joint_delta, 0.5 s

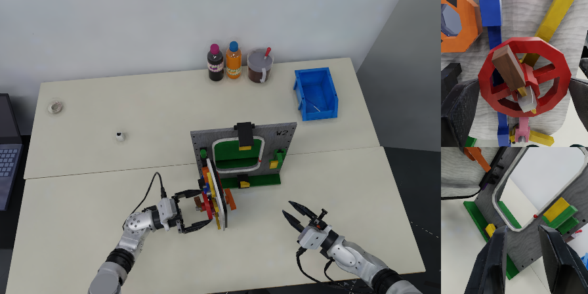R joints -32 -96 64 -14 36 -42 -10, 296 -154 185, 74 67 -10, 58 -55 60, 25. L joints -64 62 -83 21 -89 -32 -57, 324 64 176, 19 -98 1, -98 -19 -3, 74. Camera 79 22 1017, 44 -2 -90, -8 -100 -2

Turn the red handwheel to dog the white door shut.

R575391555401683454448501 L500500500500500500500487
